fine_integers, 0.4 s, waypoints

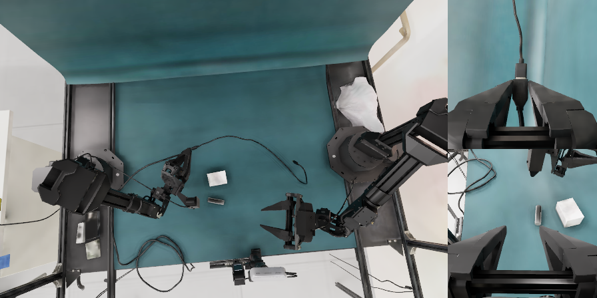R -187 -96 185, 16 90 -40, 99 -17 1, 38. L 36 125 118, 83 -55 -7, -12 -6 -99, 16. Camera -154 16 1007, 22 -1 -98, -9 -100 -1
-18727,-9570,18541,-16565,-14038,-10890,3753,3648,12529,11786,-10204,16605,-16522,1585

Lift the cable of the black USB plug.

-18727,-9570,18541,-16565,-14038,-10890,3830,1956,10435,11866,-8319,17415,-17475,0
